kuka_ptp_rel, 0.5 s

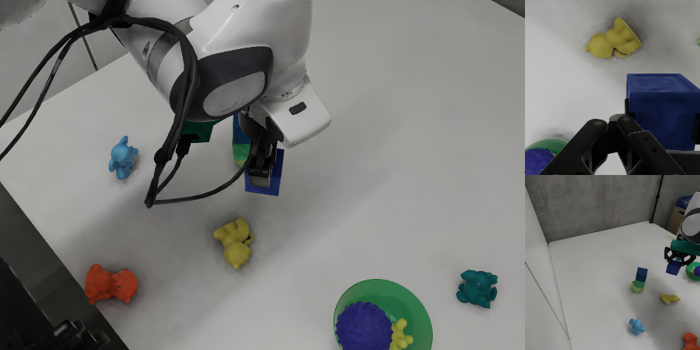R joints 31 26 -28 -122 21 143 45, 573 41 212, 0 2 -100, 81 59 1, 48. Camera 283 -246 831, 38 38 -84, 71 -70 0

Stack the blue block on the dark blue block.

PTP_REL {A1 0.80, A2 2.96, A3 2.06, A4 7.29, A5 -1.09, A6 -3.82, A7 -0.12}
GRIP(7.5)
